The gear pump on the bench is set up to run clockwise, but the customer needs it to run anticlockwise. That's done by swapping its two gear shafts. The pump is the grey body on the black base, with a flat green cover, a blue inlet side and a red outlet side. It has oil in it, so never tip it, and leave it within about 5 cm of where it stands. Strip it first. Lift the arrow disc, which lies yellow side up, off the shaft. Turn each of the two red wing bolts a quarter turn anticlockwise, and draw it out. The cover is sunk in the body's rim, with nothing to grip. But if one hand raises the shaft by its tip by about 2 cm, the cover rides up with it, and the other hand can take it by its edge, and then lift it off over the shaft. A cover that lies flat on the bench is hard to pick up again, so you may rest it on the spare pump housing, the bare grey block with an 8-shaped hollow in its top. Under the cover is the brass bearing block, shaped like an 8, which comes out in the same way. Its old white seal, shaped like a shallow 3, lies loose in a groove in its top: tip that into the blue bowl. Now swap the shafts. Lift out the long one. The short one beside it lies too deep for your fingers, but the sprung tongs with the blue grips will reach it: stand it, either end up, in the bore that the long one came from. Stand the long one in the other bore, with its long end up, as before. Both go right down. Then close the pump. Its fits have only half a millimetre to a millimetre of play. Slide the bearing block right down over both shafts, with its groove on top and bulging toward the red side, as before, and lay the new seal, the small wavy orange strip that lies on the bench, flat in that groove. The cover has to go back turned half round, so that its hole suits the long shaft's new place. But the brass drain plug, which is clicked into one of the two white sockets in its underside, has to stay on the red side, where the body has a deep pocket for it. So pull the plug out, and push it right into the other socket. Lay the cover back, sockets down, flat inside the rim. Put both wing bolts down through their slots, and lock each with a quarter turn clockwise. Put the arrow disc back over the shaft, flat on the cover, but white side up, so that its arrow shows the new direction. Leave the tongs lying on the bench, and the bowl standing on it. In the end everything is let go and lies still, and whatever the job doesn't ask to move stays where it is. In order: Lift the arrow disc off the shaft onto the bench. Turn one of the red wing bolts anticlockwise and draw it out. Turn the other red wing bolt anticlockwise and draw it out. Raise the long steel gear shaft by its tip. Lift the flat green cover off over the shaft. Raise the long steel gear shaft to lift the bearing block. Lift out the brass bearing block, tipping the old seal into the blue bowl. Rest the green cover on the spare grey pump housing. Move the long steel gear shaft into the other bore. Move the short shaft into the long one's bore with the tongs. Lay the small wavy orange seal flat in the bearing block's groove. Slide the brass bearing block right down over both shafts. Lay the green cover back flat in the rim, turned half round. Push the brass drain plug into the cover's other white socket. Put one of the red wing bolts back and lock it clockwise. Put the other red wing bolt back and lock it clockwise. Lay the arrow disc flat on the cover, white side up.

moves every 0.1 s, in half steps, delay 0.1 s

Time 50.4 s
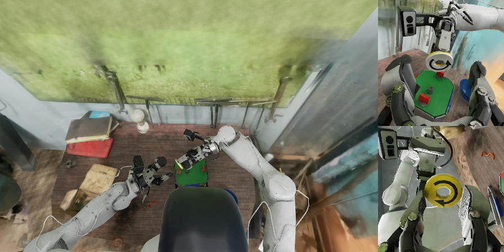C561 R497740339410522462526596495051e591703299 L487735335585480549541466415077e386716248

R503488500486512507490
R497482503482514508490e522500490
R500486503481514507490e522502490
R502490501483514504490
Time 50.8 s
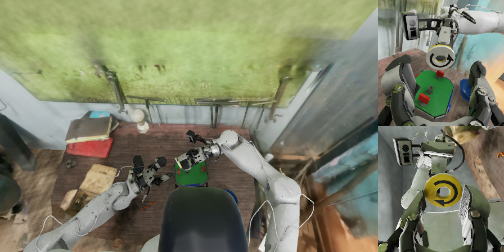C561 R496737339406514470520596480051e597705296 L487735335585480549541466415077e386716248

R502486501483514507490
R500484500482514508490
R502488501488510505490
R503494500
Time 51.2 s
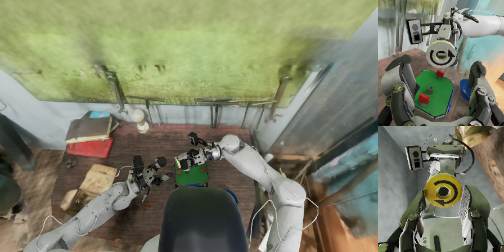C561 R495736338403508476515594469051e600706294 L487735335585480549541466415077e386716248

R503494503
R502496504
R503496505
R503496505
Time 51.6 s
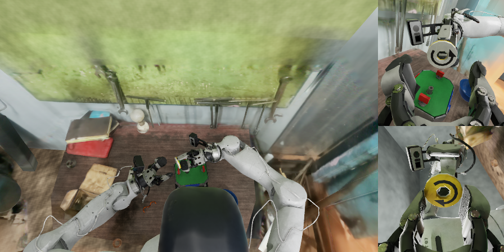C561 R495736338403507476515594468051e600706294 L487735335585480549541466415077e386716248

R503496503
hold
hold
hold
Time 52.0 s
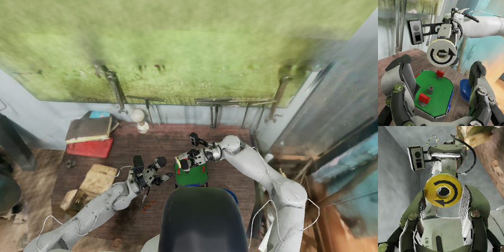C561 R496735339403507476515594468051e600706294 L488735335585480549541466415077e387717249

hold
L514500505
L525500511
L526498512
L521498513
L516500509
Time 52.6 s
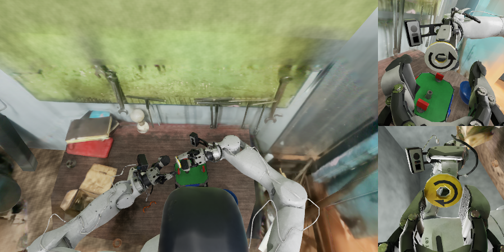C561 R496735339403507476515594468051e600706294 L493735337585480548540466415077e389719251

L512502508
L510502506
L510500506
L510500506
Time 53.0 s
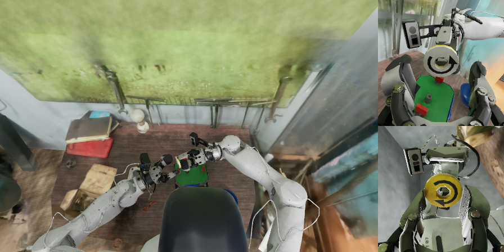C561 R496735339403507476515594468051e600706294 L495735338585480548540466415077e390721252

L510502506
L506502505
L502502504
hold
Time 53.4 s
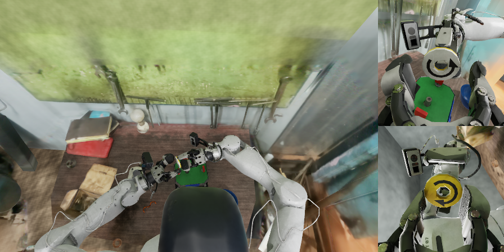C561 R496735339403507476515594468051e600706294 L496735339585480548540466415077e391722253

L500500500502498501460
L500500500502500501460
L501500498500500500460
L500500500500500500460
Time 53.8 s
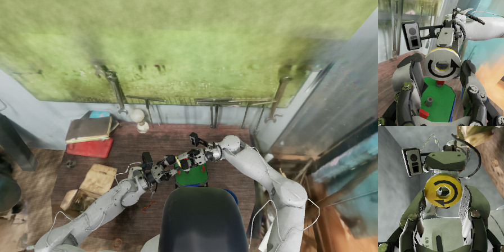C561 R496735339403507476515594468051e600706294 L496735339585480549541467415051e391722253

L500500500500500500460
L500500500500500500460
hold
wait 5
R500500500500500500524
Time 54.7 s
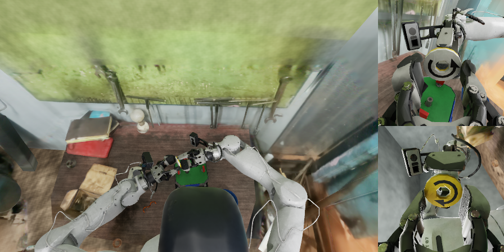C561 R496735339403507476515594468051e600706294 L496735339585480549541467415051e391722253

R500500500500500500524
R500500500500500500520
hold
hold
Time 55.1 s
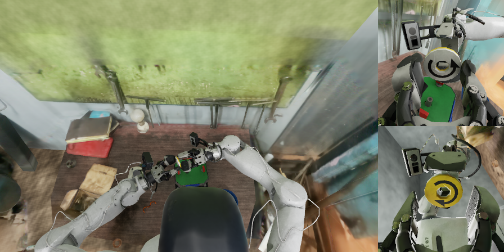C561 R496735339403507476515594468074e601705294 L496735339585480549541467415051e390721252

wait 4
R526506510504498493500 L479514500495500509490
R554512521507498483500 L456526501491500519490
R551520521511498472500 L453538512488500529490
R533524508512498468500 L463542521485500532490
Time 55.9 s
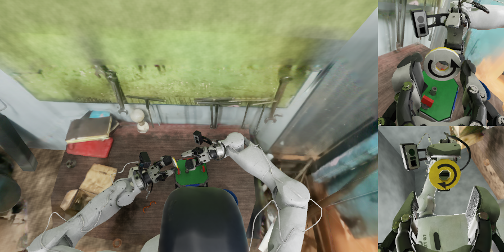C561 R504738342406522476528592474074e603701294 L489742340587498549546466418051e387716252

R524524500512496465460 L466538526488500532490
R524524500513496464460 L468540528488500532490
R523522501513496464470 L464544529487498533490
R524524500513494464489 L464544529487500533490
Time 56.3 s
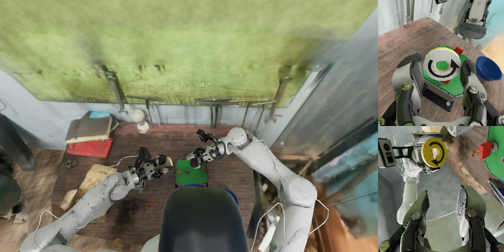C561 R509743342416548476552584483032e604693294 L483752345585524547553469421051e385711254

R524524500513494464500e500474503 L464542529487500533490
R523524499513496464500e499476502 L465542531487498533490
R518520497513496467500 L466540529487500533490
R523522499513494464500 L468540528488500532490
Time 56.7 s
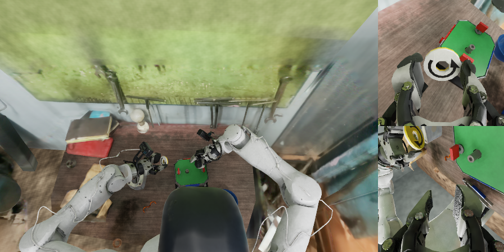C561 R514749342432571480573568492031e604687295 L475762350576549543559475424051e386710259

R523524499515494462500 L467540532488498532490
R520522499513494464500 L468542530485500532490
R521524497513494464500 L468540530485500532490
R523524499513494464500 L468540530488500532490
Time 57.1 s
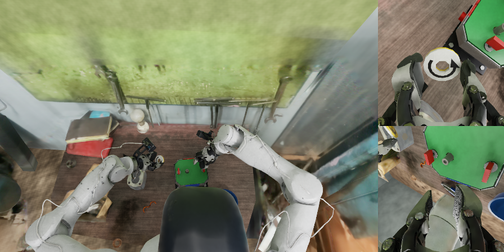C561 R519753343451586485587549499031e601681296 L469770354564568537564480426051e389710265

R523524499513494464500 L466540529488500532490
R523524499515494462500e472480510 L466542529485498532490
R523524499513494461500e468482512 L468542530485498532490
R521524497510494464500 L469540529487500533490
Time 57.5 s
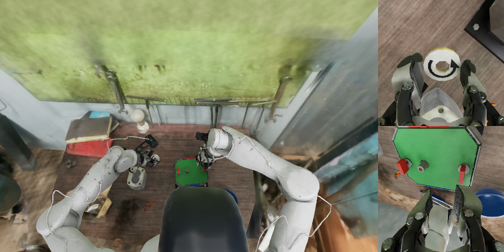C561 R524757343477597493597523506031e596676298 L462779359545585528568488427051e395711273

R511514496507496480500 L480522520494500519490
R511512496506496481500 L484518518494500516490
R517516502508496475500 L477528517490500520490
R514516499507496477500 L484524518491500519490
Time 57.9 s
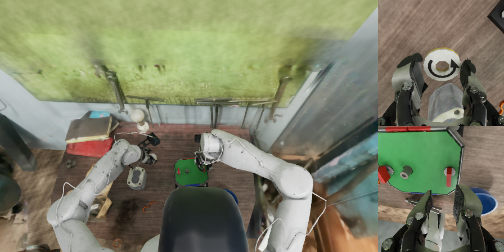C561 R527760343494600498599506509031e591673300 L458785362532592522569494427051e401711280

R507510498505498488500e476476503 L487514512495500512490
R501504498e484478500 L488510511496500510490
R504500501 L486512509495500512490
L489512509496500510490
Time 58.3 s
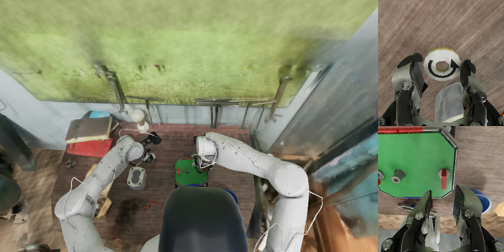C561 R528761343499600501600501510031e588670300 L455788364523595518569497428051e405711284

L489510509498500509490
L489510506496500507490
Re487482499 L492508506496500507490
Re486478498 L491508508498498509490
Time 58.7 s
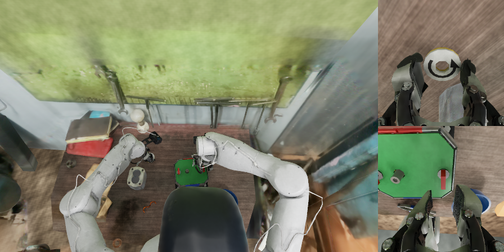C561 R528762343498600500600502510031e587669300 L454790365518597516569499428051e409711287

R506498502 L491508508498500509490
L493504505
L497500503
hold
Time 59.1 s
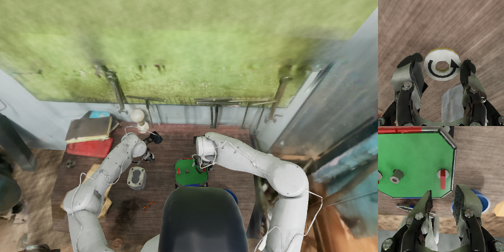C561 R528761343499600501599501510031e586667300 L453791366515598515569500427051e411711288

hold
L496498502
L496498502
hold
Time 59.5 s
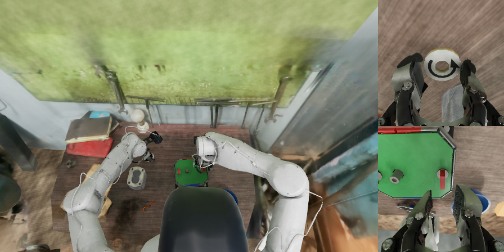C561 R529761343499600501600501510031e586668300 L453791366515598515569501427051e411711288

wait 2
R498530499 L497520500
R498560499498498499500 L498540499
R501548496 L502532494
R501526498 L504520495
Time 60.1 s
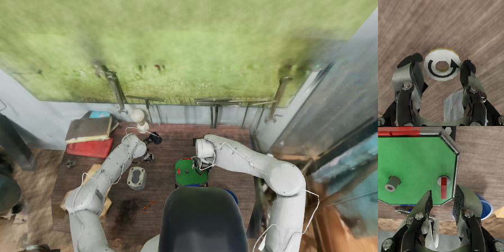C561 R528769342500600500599500511031e585670301 L452796366514598515569501428051e412712288

R500518503 L503518500
R500514500500500500469 L504514498498500499524
R501506498500502500469e494494500 L504508495498500499524
R502502501500502500483e493490499 L504502498500500497520
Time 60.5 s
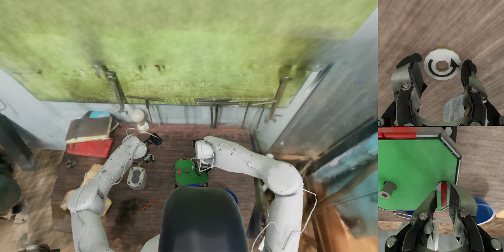C561 R528771343499600500599501510008e584672302 L452798366514598515569501428069e413713289

R502500501501500498493 L504502498
R502500501501500498493
R502500501500500500493
hold
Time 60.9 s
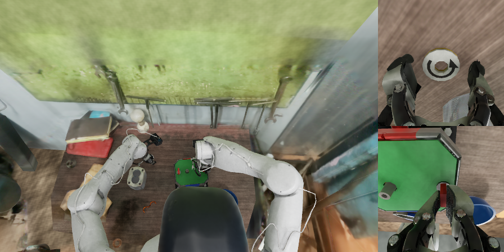C561 R528771343500600500599500510008e583671302 L453798366515598515569500428073e413713288

hold
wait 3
R500500500500472500493 L504470495500506503500
R500500500500442500493 L508440494499514504500
R503500500501460498493 L509450502500510503500
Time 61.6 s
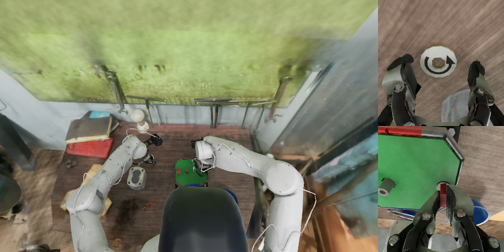C561 R528771343499600500595501531008e583669301 L453793364515598513566500424073e412712289

R502500501501458498493 L514466499502518504500
R500500500501438498493 L519472487501530508500
R500500500501432498493e497502500 L525466487501536511460
R502500501501432498493e504506501 L525466487498538511460
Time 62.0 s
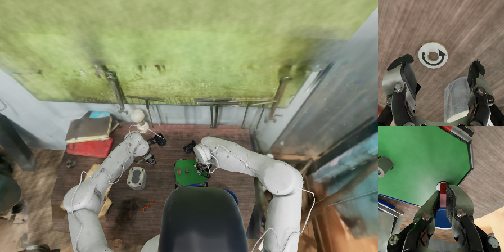C561 R528771343500600500575500567008e581667301 L456787363512599510550503414061e411708290

R500500500500434500493 L525472490498532509469
R500500500500432500493 L519478493500524506488e505470515
R500500500500432500493 L515484492500520506500e502468515
R500500500501432498493 L510482495501520508500
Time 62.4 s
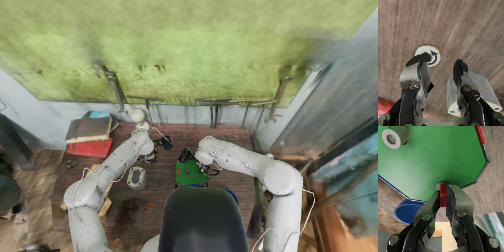C561 R528771343499600499532501595008e581668301 L461782360509599507532504405031e413704293

R500500500501432498493e507510501 L515480492499526510500
R500500500500432500493e513516501 L523478489499532510500
R499500502499464502493 L526478488499532510500
R497500500500492500493 L523478489499534510500e514458520
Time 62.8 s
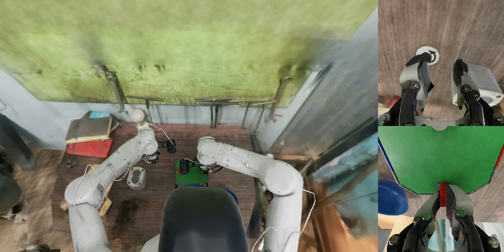C561 R528771343500600499490501599008e582668301 L464778358503600505512504401031e415700295

R497472500 L525478487499536510500e516450522
R497444500 L519476490501536511500
R502436507503504505493 L525478487499536510500
R507442514505508510493 L525480487501536508500
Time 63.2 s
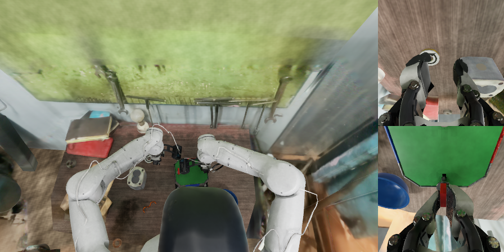C561 R528763343499600499490501600008e585665300 L469774355498600503486503401031e418693299

R519460524508516518493 L526480488499536507500e518454516
R525474532513524525493e576506477 L527480487499536507500e521448516
R527488527511522521493e568514480 L521476492502538507500
R515496516508514518493 L522480487499538504500
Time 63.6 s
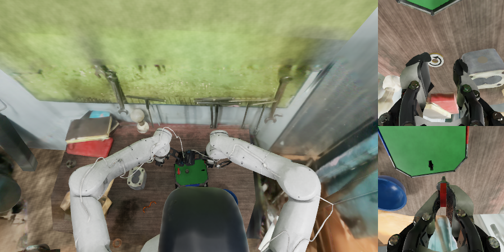C561 R532757349486599508505493600008e595664296 L476771352497600502460501408031e423683301

R511500512505512515493 L518478489500538506500
R514500515505514515493 L510474495503538508500
R518504521510516519493 L512478492503536505500
R524510527511520523493 L515480489500536503500
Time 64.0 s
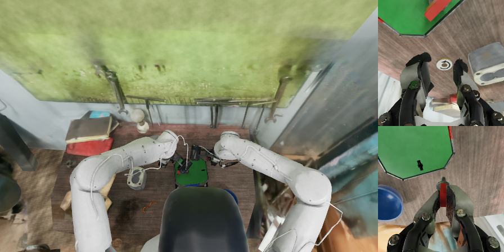C561 R536757354473595518519487597008e605667292 L482767349497600503434500425031e432664302

R529518528510524525493 L518484489499536502500e535452493
R532522528509526526493 L516484490502534501500
R532526528509524526493 L521486489500534500500
R532530531512524526493 L524486484497534497500e524474494
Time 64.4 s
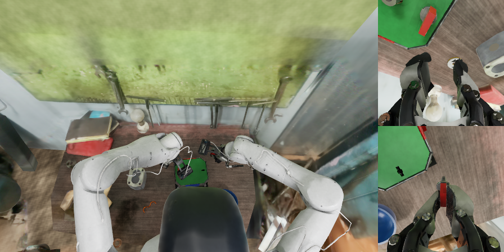C561 R541760360461587530536485592008e613673287 L485764346498600502419499442031e436658302

R530532529512526526493 L521488489498528499500e529470494
R533536526509526526493 L512492495502522501500
R530538526509524526493e528554477 L512494495502522501500
R533538529510524525493e523554480 L514496493500522500500e534474492
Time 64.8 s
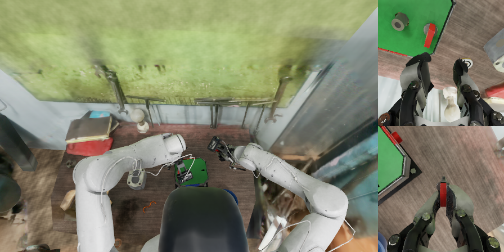C561 R547766367452575545555486582008e619681283 L489763344499600501409499458031e440654301

R519526514505514515493 L508496497500512500500e539470489
R516524512504512511493 L503494500502514501500
R513520519507512514493 L508496497500520500500
R518526516505512512493 L514498493500520500500e535480491
